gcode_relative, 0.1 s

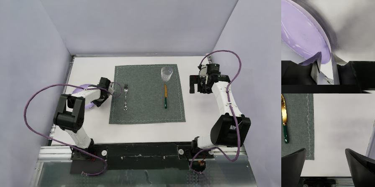R 329 -344 160, 49 1 -87, 2 -100 0, 91. L 314 319 31, 30 37 -88, -55 -69 -48, 26. Camera -161 15 957, 51 -1 -86, -1 -100 0

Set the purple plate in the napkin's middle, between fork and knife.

T2 G91 G1 X-0.2 Y0.1 Z-0.8 A0.0 B0.0 C0.0 S25.9
